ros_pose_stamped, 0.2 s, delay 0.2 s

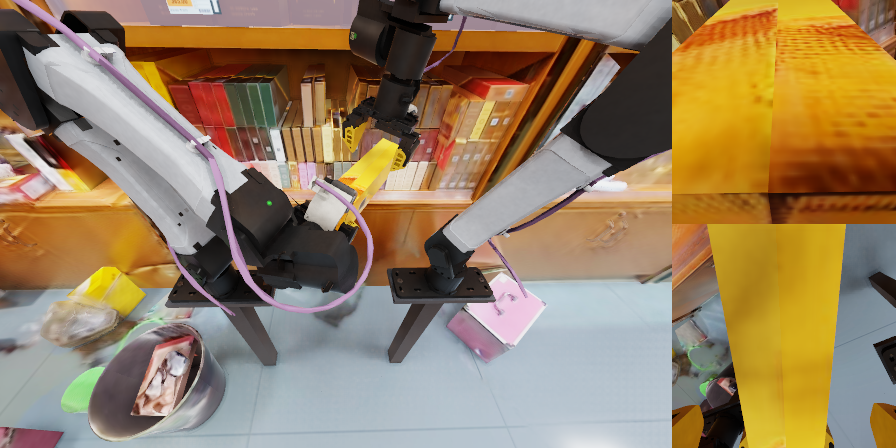R 156 -82 729, 9 17 -98, -53 -83 -19, 81. L 72 -7 640, 85 -46 -26, -52 -83 -23, 49. Camera -252 5 928, 73 -3 -69, -2 -100 1
right_pose: {position: {x: 0.1561, y: -0.0823, z: 0.7290}, orientation: {x: -0.956, y: 0.277, z: -0.022, w: 0.093}}
right_gripper: {position: 0.0806}
left_pose: {position: {x: 0.0724, y: -0.0067, z: 0.6399}, orientation: {x: 0.741, y: -0.284, z: 0.603, w: 0.079}}
left_gripper: {position: 0.0492}

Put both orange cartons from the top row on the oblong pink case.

right_pose: {position: {x: 0.1588, y: -0.0789, z: 0.7054}, orientation: {x: -0.956, y: 0.277, z: -0.024, w: 0.092}}
right_gripper: {position: 0.0802}
left_gripper: {position: 0.0088}
